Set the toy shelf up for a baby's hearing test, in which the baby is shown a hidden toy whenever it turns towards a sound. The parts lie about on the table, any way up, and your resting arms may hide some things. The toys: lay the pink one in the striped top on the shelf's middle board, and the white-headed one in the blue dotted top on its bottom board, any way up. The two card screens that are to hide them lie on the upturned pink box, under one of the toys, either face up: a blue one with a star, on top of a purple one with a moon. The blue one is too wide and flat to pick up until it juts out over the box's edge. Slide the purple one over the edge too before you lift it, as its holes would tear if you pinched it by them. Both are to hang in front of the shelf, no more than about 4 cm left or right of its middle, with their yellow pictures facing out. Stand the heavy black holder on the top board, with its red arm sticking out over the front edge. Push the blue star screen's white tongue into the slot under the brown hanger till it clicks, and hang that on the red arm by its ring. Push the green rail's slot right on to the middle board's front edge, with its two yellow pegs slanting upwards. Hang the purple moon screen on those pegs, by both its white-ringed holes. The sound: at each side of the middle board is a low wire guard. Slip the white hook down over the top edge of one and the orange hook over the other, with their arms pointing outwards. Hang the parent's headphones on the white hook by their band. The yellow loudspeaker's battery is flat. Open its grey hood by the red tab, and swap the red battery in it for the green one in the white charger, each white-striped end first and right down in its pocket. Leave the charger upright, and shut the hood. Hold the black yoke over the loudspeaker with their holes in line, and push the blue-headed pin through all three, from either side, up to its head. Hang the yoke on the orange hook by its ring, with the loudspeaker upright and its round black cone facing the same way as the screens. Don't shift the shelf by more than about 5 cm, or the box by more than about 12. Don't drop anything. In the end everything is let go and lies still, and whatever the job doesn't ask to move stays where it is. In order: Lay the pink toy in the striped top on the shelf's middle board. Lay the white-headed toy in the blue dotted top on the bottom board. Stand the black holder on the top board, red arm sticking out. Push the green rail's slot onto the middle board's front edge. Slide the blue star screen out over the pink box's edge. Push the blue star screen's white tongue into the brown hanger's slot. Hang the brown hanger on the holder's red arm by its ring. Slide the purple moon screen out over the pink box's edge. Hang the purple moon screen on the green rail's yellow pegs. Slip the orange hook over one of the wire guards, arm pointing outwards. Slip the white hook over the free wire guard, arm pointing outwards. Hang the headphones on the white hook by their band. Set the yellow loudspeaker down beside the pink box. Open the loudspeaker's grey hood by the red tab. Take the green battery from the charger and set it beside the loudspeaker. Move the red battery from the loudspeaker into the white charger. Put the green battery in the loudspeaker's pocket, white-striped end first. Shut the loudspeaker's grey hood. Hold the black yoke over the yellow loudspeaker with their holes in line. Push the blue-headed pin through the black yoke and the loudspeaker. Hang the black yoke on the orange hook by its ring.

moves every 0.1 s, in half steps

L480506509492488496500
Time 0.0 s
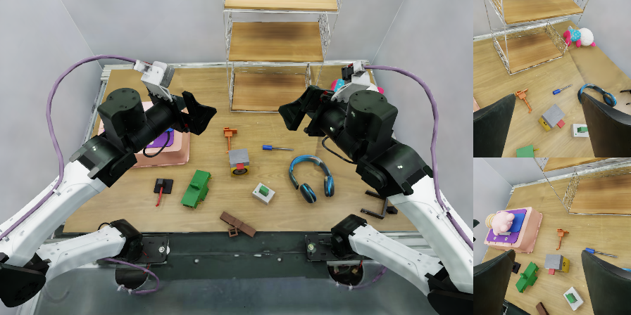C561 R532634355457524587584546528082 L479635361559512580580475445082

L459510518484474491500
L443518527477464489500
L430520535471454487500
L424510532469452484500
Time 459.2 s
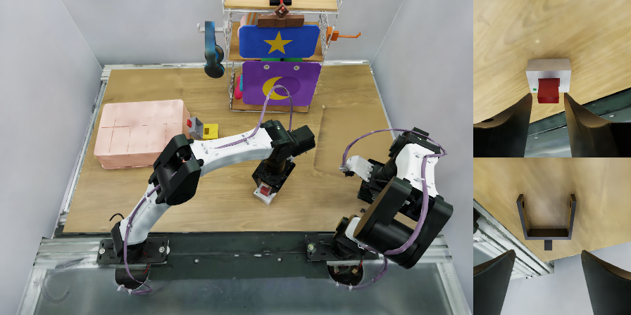C561 R605705322501600498543501590081 L522708336505599511581502441039

L506446506
L502442504
L483446517500512504500
L469454529498524506500
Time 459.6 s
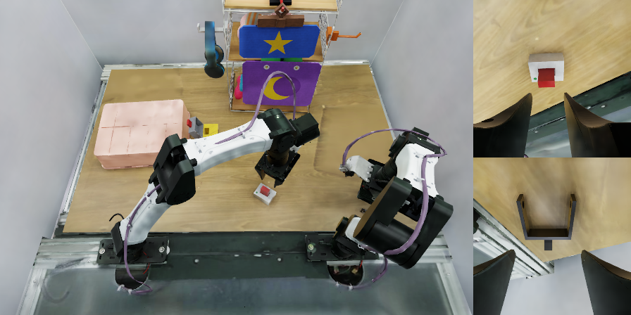C561 R605705322501600498543501590081 L524698338509599513580501439039

L444480543498538510508
L433488553495546512508
L433496557498554508506
L433498555498560508500
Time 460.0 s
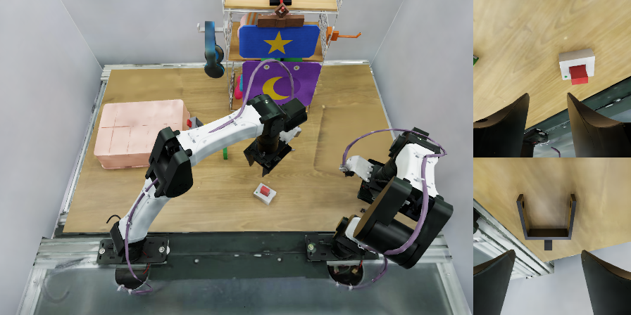C561 R605705322501600498543501590081 L517697347507599511570503428046

L435498551498562506500
L443490553498564500500
L445484555500564496500
L447482557500564494500
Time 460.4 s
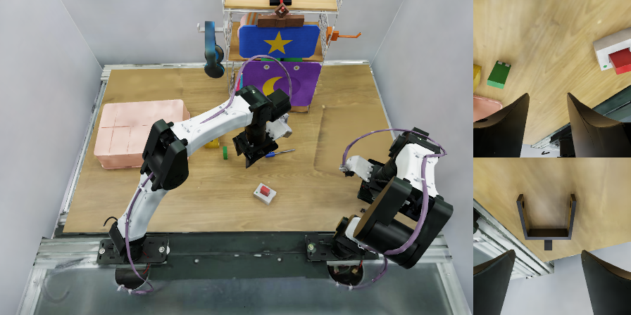C561 R605705322501600498543501590081 L505699356506600505546502411046

L451482556502562494500
L462482550502556492500
L470484539502550492500
L485486521502536492500
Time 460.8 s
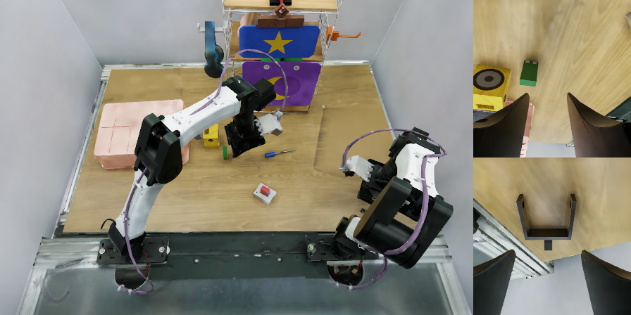C561 R605705322501600498543501590081 L498699365507600503524501403046

L489484515502530492500
L493484514502526492500
L493484516502524492500
L491484516502520492500
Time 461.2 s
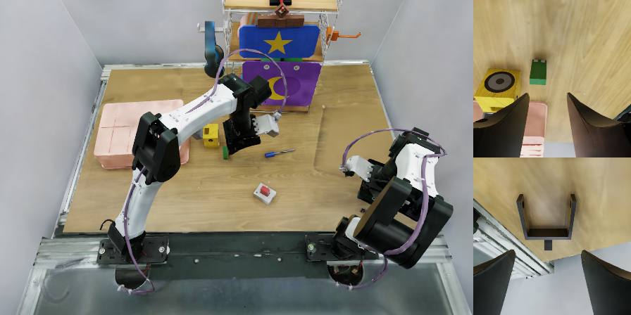C561 R605705322501600498543501590081 L496699367508600502514501401046

L491484514502518492500
L493484512502516492500
L494484510502516492500
L496484510502514492500
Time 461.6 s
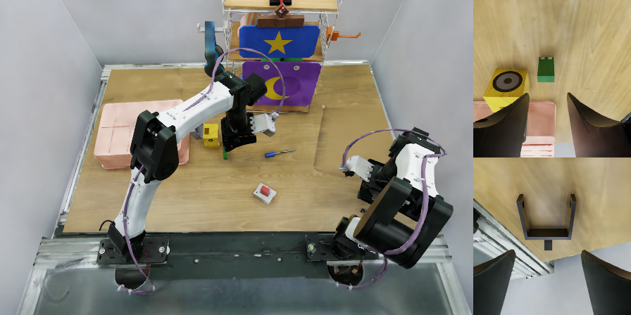C561 R605705322501600498543501590081 L493700370509600502506501400046

L500484504502510492500
L504482500502506492500
L506482496500504494500
L506482494500502494500
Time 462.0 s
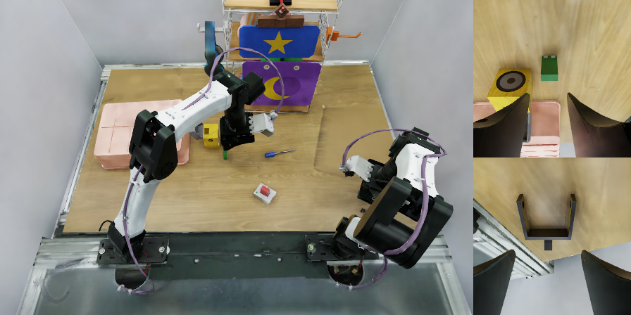C561 R605705322501600498543501590081 L493700370510600501503501400046

L506482496500502494500
L506482494500502494500
L506482496500502494500
L504484496
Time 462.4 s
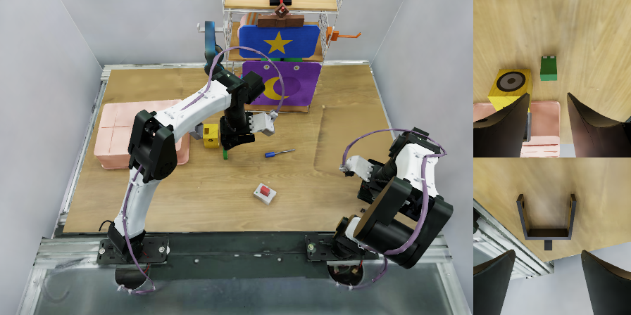C561 R605705322501600498543501590081 L493699370511599501502501400046

L502490498
L502496498
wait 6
L498516500
L496528502502498502500
